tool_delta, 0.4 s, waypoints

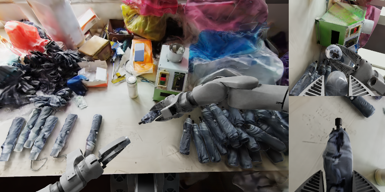R 63 640 244, -52 85 7, -48 -36 80, 48. L -85 586 95, 75 19 63, -2 -95 32, 38. Camera 798, 1 88 48, 100 -1 0

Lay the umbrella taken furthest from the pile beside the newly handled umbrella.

R502499500501502493456 L524493565502499500462
